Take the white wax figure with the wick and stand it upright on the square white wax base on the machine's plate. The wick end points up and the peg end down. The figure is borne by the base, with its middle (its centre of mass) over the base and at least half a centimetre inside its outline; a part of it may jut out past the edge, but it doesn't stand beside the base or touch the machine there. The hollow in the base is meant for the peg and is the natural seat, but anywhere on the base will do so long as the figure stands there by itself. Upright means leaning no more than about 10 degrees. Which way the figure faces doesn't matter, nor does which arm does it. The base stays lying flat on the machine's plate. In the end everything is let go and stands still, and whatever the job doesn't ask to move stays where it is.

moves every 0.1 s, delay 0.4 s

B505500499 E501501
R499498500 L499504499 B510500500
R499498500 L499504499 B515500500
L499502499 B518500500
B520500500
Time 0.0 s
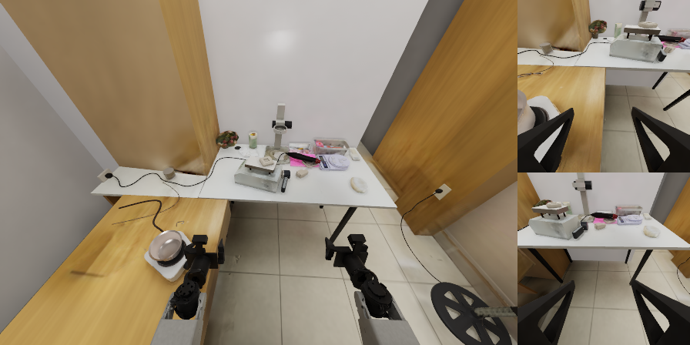C542 R579656326501535594600501498089e569646168 L454659326501538592600501499089e457646167 E500542

B520500500
B520500500
B520500500
B520500500
B520500500
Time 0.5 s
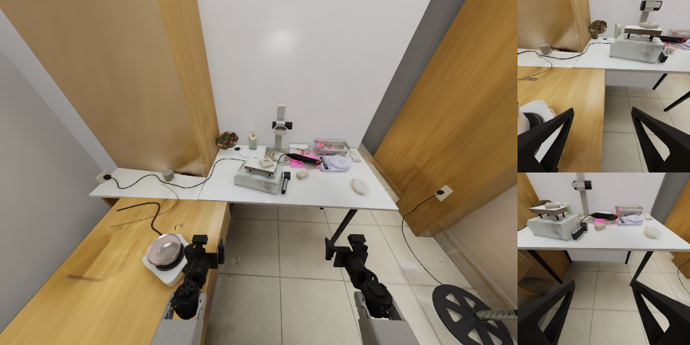C542 R580655329500535594600501499089e572646170 L455659327499538592600501500089e460645168 E500542

B520500500
B520500500
B520500500
B520500500
B520500500
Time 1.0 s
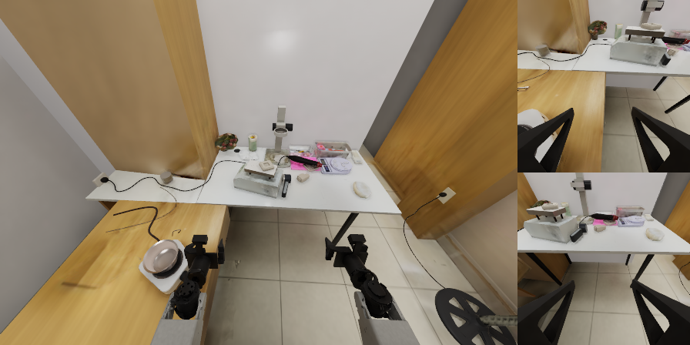C542 R579656327502535594600501497089e567647168 L454660327501538592600501498089e455646169 E500542

B520500500
B520500500
B520500500
B520500500
B520500500
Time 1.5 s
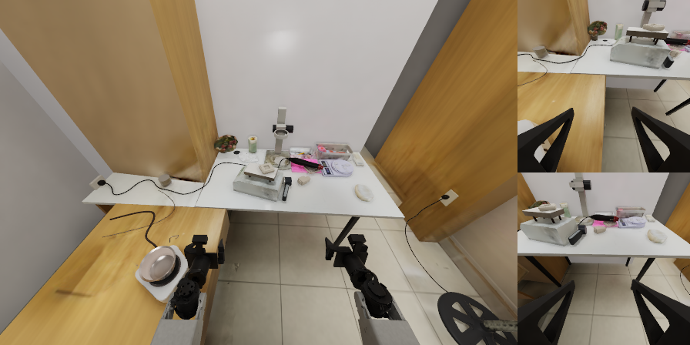C542 R580654327501535594600501499089e571644168 L455657326500538592600501500089e459643168 E500542

B520500500
B520500500
B520500500
B521500500
B521500500
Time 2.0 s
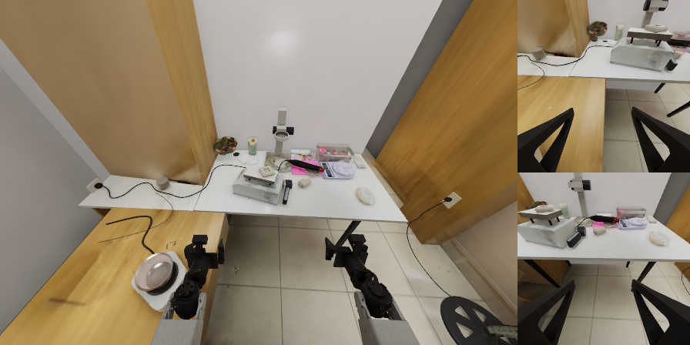C542 R581650327501535594600501499089e572640168 L456653325500538592600501500089e460640167 E500542

B521500500
B520500500
B520500500
B520500500
B520500500
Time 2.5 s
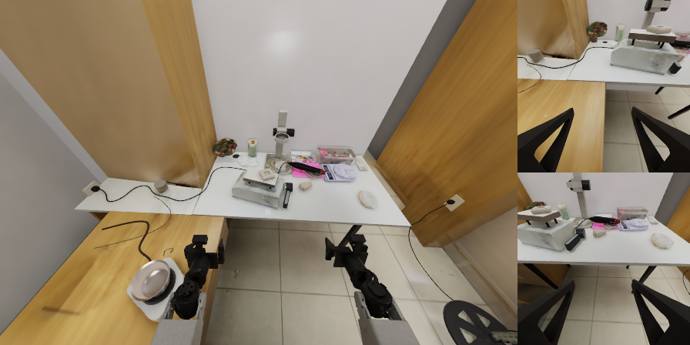C542 R571657329503535594600501497089e559648170 L447661330502538592600501498089e447647172 E500542

B520500500
B520500500
B520500500
B520500500
B520500500
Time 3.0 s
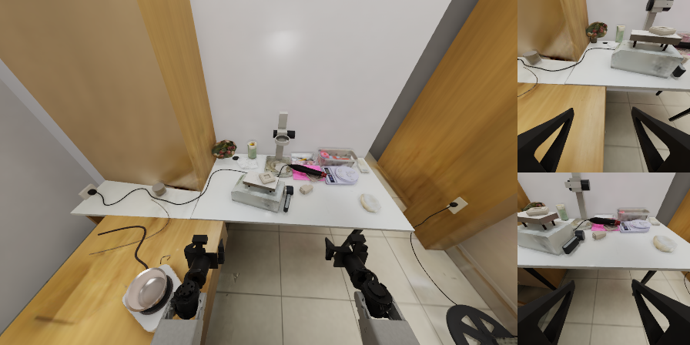C542 R577657327501535594600501498089e567647168 L452660327501538592600501499089e455646168 E500542

B520500500
B520500500
B520500500
B520500500
B520500500
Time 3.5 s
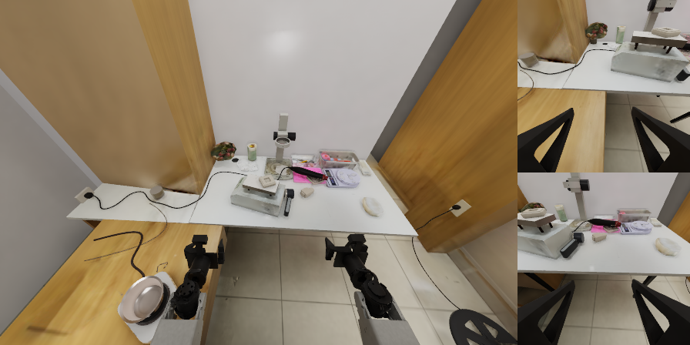C542 R580654326501535594600501499089e571644167 L455657325500538592600501500089e459644167 E500542

B520500500
B520500500
B520500500
B520500500
B520500500
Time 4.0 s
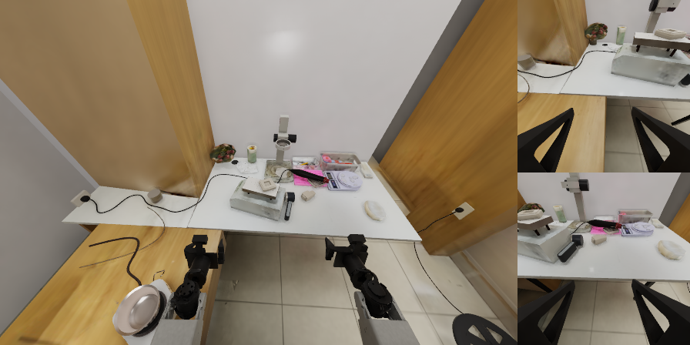C542 R579656328501535594600501498089e570647169 L454660327500538592600501499089e458646169 E500542

B520500500
B520500500
B520500500
B520500500
B520500500
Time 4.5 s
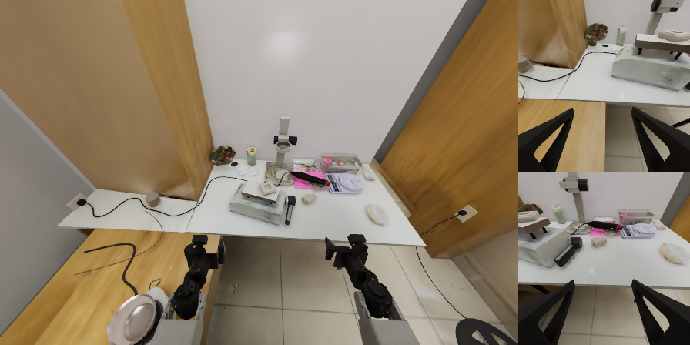C542 R586657329500535594600501500089e579648170 L461661327499538592600501501089e467647168 E500542

B520500500
B520500500
B520500500
B520500500
B520500500
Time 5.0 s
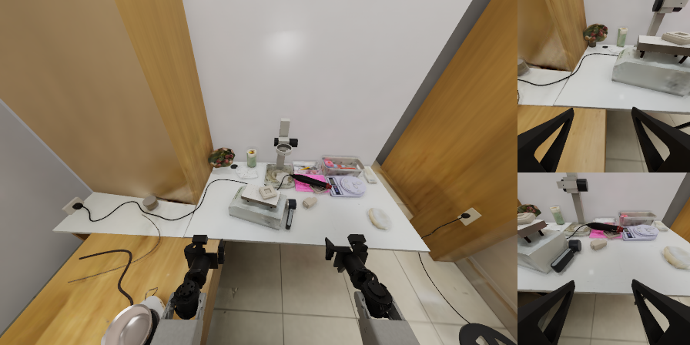C542 R581656327501535594600501499089e572646169 L456659326500538592600501500089e460646168 E500542

B520500500
B520500500
B520500500
B520500500
B520500500
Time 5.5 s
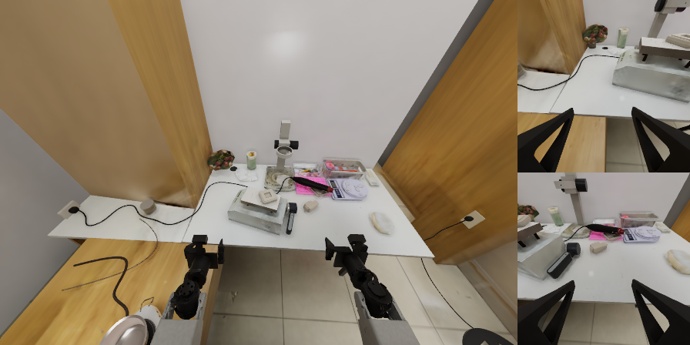C542 R580655327501535594600501499089e571646168 L455659325500538592600501500089e459645167 E500542

B520500500
B520500500
B521500500
B521500500
B521500500
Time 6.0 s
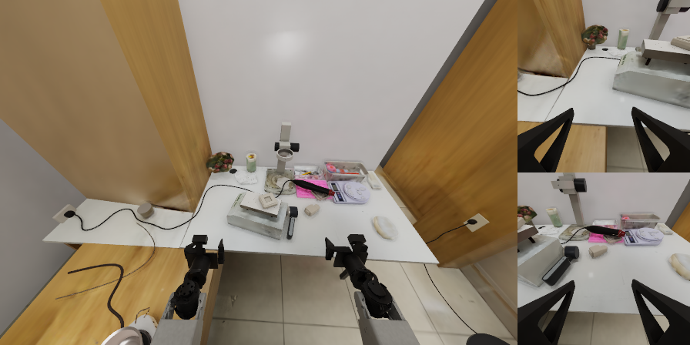C541 R577651330501535594600501499089e568642171 L452655328500538592600501500089e456641170 E500542

B520500500
B520500500
B520500500
B520500500
B520500500
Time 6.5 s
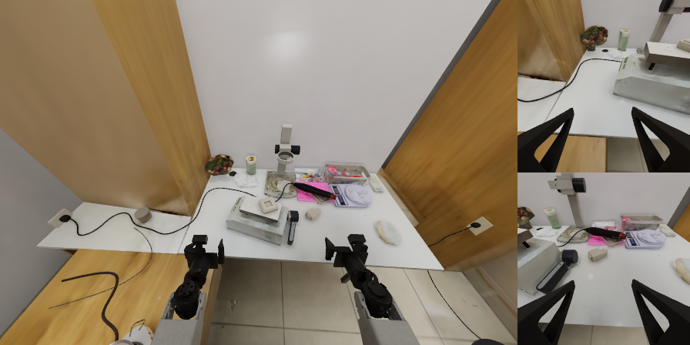C541 R577652329500535594600501499089e569642170 L452655327499538592600501500089e457641169 E500542

B520500500
B520500500
B520500500
B515500500
B510500500
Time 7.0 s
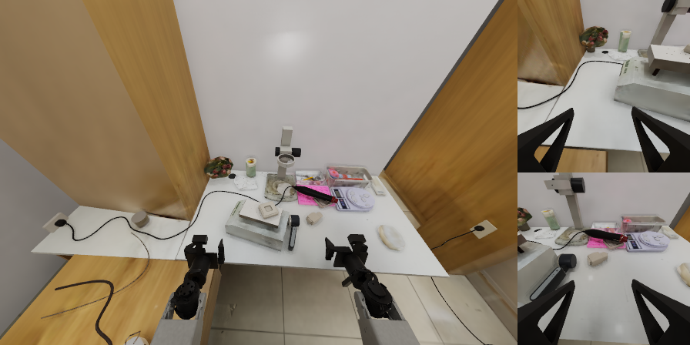C542 R578655328501535594600501498089e568646169 L453659328500538592600501499089e456645169 E500542

B506500500
hold
hold
hold
hold
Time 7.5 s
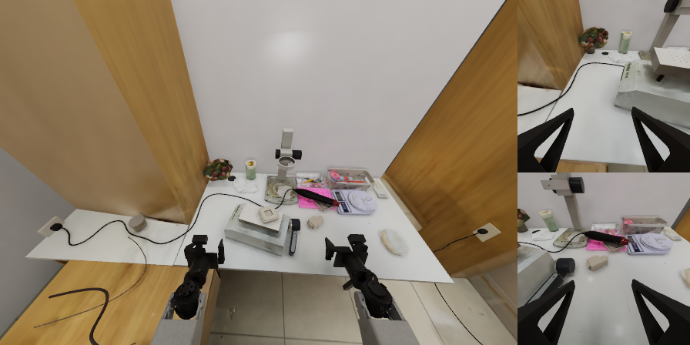C542 R580658328501535594600501499089e571649169 L455662327500538592600501500089e459648168 E500542

R498501505496497499500
R497501510493495499500
R498498513490491497500
R499497512487488496500
R501497510486487494500
R501496510487488493500
R501496509490490494500
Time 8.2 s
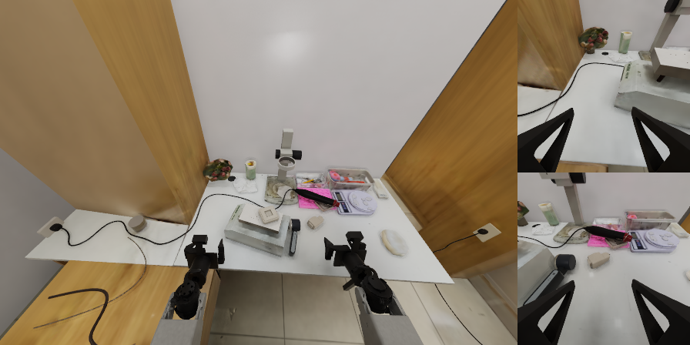C542 R579660329497543590600501503089e575650172 L455662326500538592600501500089e459648168 E500542

R499497508493491496500e548495526
R501499506495493496500e572482523
R504502503494494495500
R506501504493494494495e591465530
R504501504492492494495e595457539
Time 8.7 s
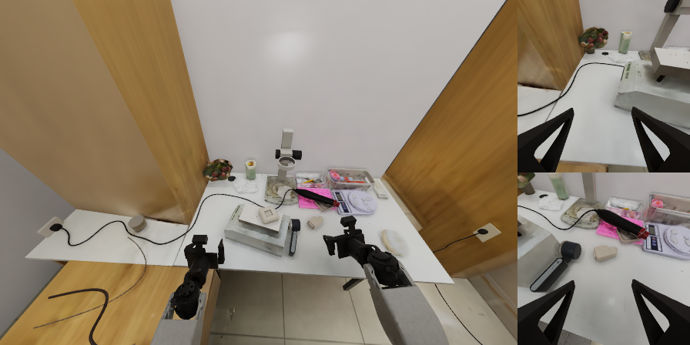C542 R578659333484562577597497523089e595652186 L455662326500538592600501500089e459648168 E500542

R505502506489488492500e607442555
R506503508487485489500e613428569
R507503510484482487500e616412584
R510503511482479484500e616396597
R514503512481478482500e609388603
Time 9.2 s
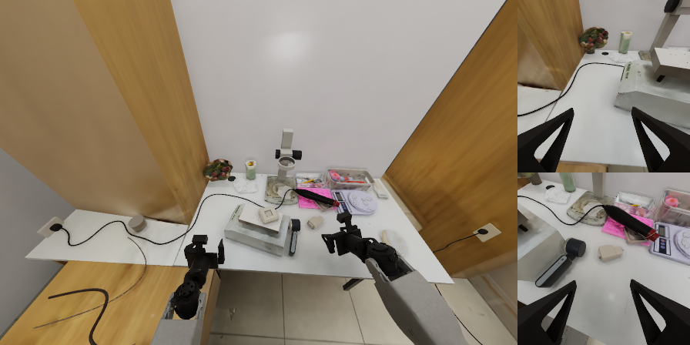C542 R576659334479567571595497531085e619644195 L455662326500538592600501500089e459648168 E500542

R520503513481477480500e600380606
R527504514482477479500e590378603
R533504514482477478500e580375601
R537506514482476477500e571374599
R540506515482474476500e563373597
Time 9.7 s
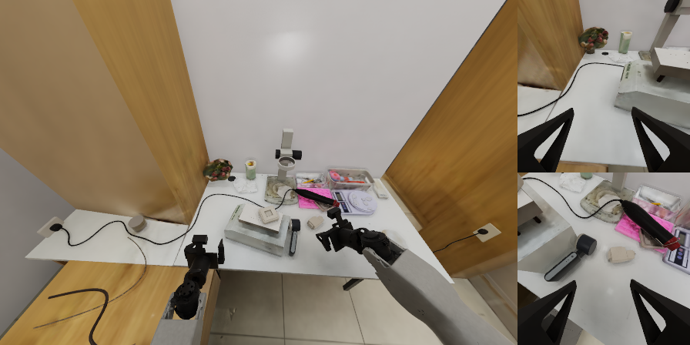C542 R569659336471574561588496547085e639632210 L455662326500538592600501500089e459648168 E500542

R544506517482471474495e556373596
R548506520482467473495e548376595
R551507522483464472500e542378593
R554507525484460471500e536380591
R556507528486456471500e531383588
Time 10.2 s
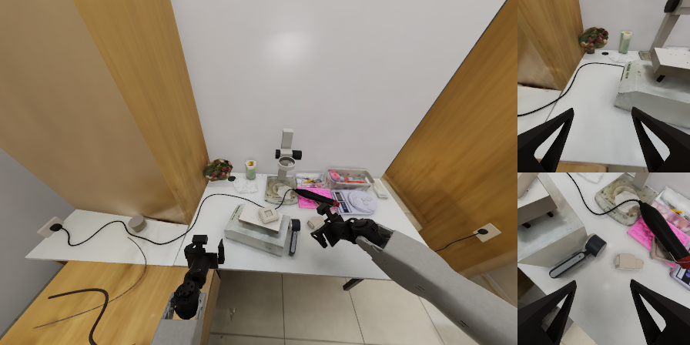C542 R564659338468580551579493561083e650620227 L455662326500538592600501500089e459648168 E500542

R558507531488452471500e526386586
R559506534489448473500e522390582
R560507535491444474500e518395579
R562506532491449475500e516402570
R564505529492454476500e515409562
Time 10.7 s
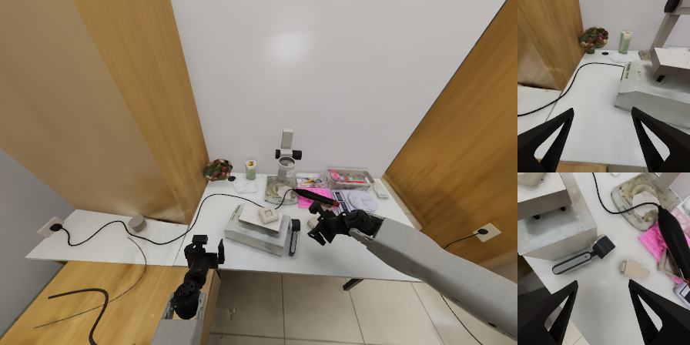C542 R560661340465584541566491574080e654610240 L455662326500538592600501500089e459648168 E500542

R565504526492459477500e514416553
R564503527493456480500e511423550
R561503528494452483500e507431547
R557502529495450487500e502440545
R553502529496449491500e498449542
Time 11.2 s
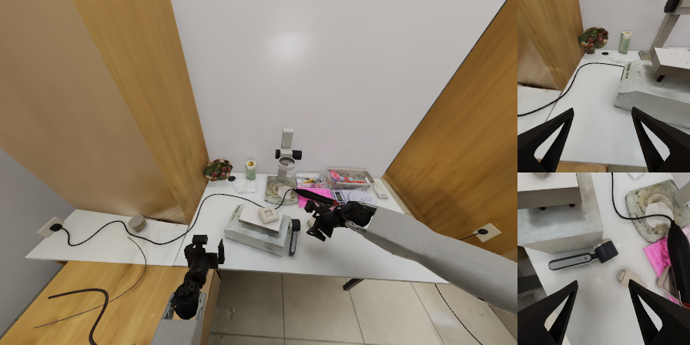C542 R558662344461586533549489587080e656601251 L455662326500538592600501500089e459648168 E500542

R549502528496449495500e494460540
R543502527496450499500e488470539
R535501526495454503500e483482538
R524500524495460507500e478493536
R513500520494469510500e475503533
